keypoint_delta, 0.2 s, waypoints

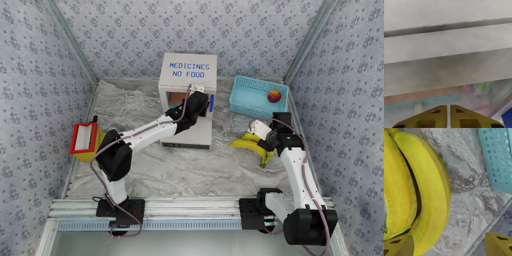R 322 804 424, 8 84 54, 52 -49 69, 51. L 22 751 579, 18 49 85, 98 0 -21, 0. Camera 978, 0 86 50, 100 0 0

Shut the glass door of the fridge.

R501508505501498504495502499 L499496486499496502499497502
